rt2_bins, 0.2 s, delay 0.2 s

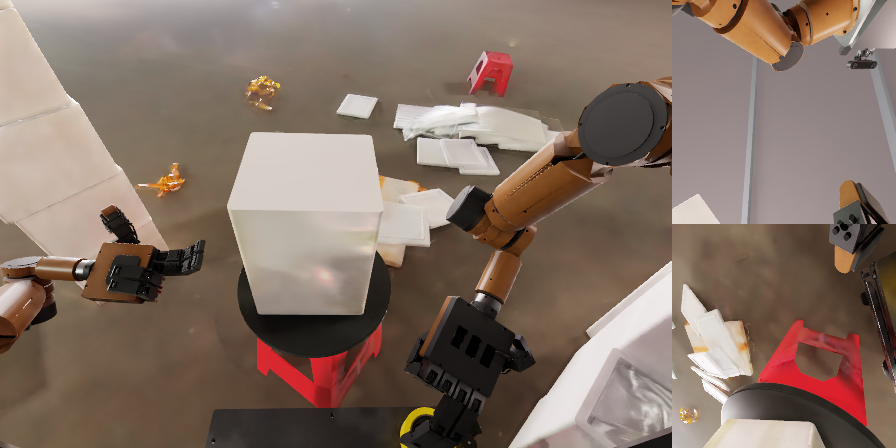R 320 -222 18, 34 5 -94, 39 -92 10, 150, tips -94 -46 167, -181 -204 116, -158 -228 112, -37 -90 43, -19 -109 36. L 525 398 223, -7 -13 99, -62 -77 -15, 151, tips -95 46 167, -181 205 115, -157 229 111, -37 90 43, -18 109 35. Base. Head 0 46. Camera 95 3 690, 69 -2 -72, -1 -100 1

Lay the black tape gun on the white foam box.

0 113 136 114 120 135 134 0 128 128 128 128 128 128 128 128 128 128 128 128 128 128 128 127 128 127 129 128 127 0 128 128 128 128 128 128 128 128 128 128 128 128 128 128 128 128 128 128 128 128
